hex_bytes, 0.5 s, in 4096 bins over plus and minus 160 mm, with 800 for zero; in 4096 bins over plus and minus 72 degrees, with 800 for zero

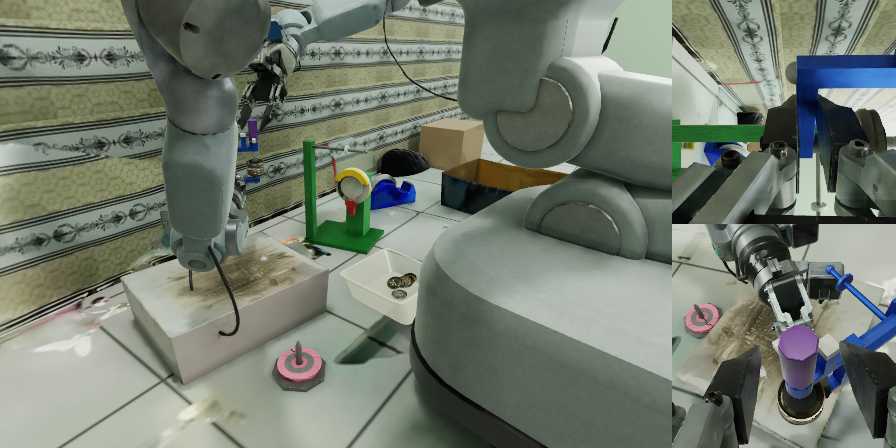R -178 149 863, -23 64 -73, -95 0 31, 45. L -207 268 849, -1 1 100, 1 -100 1, 10. Camera 518, 0 40 92, 100 0 0

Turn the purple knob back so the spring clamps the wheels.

7FC7FB7308008008008E4806806804800800800FFF
